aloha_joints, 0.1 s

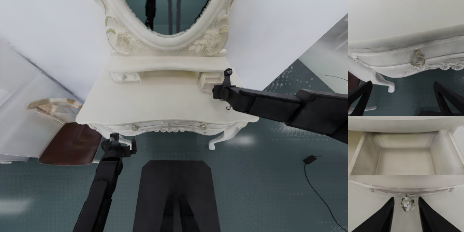R joints -55 44 85 -103 -83 -58 14, 627 -225 47, 77 2 -64, 2 -100 -1, 39. L joints -35 -8 6 116 1 3 -23, 363 285 -40, 84 13 -52, 5 -99 -16, 99. Torso joints 100. Base. Camera 216 23 466, 49 0 -87, 1 -100 0
[-0.614, -0.148, 0.101, 2.022, 0.024, 0.045, -0.410, 0.99, -0.955, 0.771, 1.485, -1.802, -1.444, -1.005, 0.248, 0.39, 0.100, 0.000, 0.000, 0.000]

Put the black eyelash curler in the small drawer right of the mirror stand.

[-0.614, -0.148, 0.101, 2.022, 0.024, 0.045, -0.410, 0.99, -0.955, 0.775, 1.485, -1.818, -1.444, -1.033, 0.250, 0.40, 0.100, 0.000, 0.000, -0.001]
